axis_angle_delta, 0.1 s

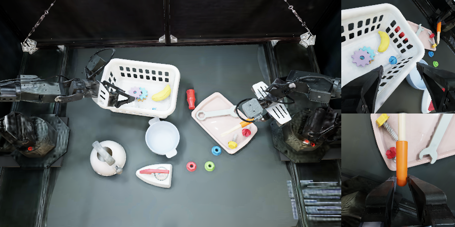R 49 -306 91, -9 19 -98, 89 45 1, 19. L 110 137 153, 25 -80 -55, -65 -56 52, 61. Camera -293 -6 942, 39 0 -92, -2 -100 -1

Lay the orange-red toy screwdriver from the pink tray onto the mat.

right position: -0.5 0.1 0.3; rotation: 0.87 0.49 0.06 0.6; gripper: 0.0
left position: 0.0 0.0 0.0
